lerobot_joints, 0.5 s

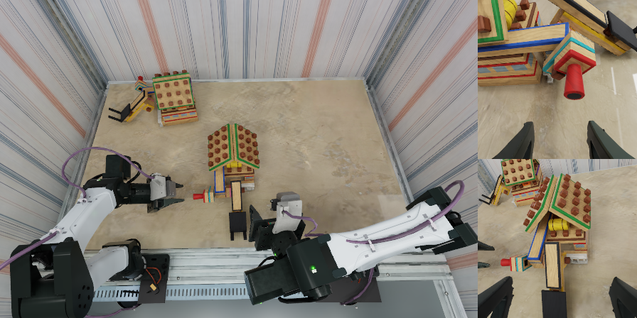R joints 106 73 63 -76 66 101, 94 -67 243, 87 27 -41, 18 -95 -24, 69. L joints 3 65 28 -37 58 83, 194 174 103, 20 -83 -52, -98 -12 -18, 39. Camera -113 -6 845, 49 0 -87, -2 -100 -1
{"right_j1.pos": 106.4, "right_j2.pos": 73.3, "right_j3.pos": 62.7, "right_j4.pos": -75.9, "right_j5.pos": 66.0, "right_j6.pos": 101.1, "right_grip.pos": 76, "left_j1.pos": 2.9, "left_j2.pos": 64.7, "left_j3.pos": 28.1, "left_j4.pos": -37.1, "left_j5.pos": 57.8, "left_j6.pos": 83.0, "left_grip.pos": 43}

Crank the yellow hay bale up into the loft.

{"right_j1.pos": 106.4, "right_j2.pos": 73.3, "right_j3.pos": 62.7, "right_j4.pos": -75.9, "right_j5.pos": 66.0, "right_j6.pos": 101.1, "right_grip.pos": 76, "left_j1.pos": 12.2, "left_j2.pos": 71.4, "left_j3.pos": 39.4, "left_j4.pos": -51.9, "left_j5.pos": 60.7, "left_j6.pos": 71.3, "left_grip.pos": 76}
